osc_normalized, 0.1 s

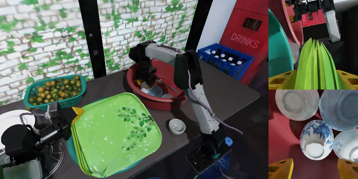R 456 -250 101, 3 -9 -100, -89 -45 1, 56. L 283 128 238, 21 -98 5, -17 2 99, 47. Camera -87 117 651, 65 -36 -67, -48 -88 0

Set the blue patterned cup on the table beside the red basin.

[-0.002, -0.001, -0.009, 0.000, 0.000, 0.000, -0.20, 0.000, 0.000, 0.000, 0.000, 0.000, 0.000, 0.96]
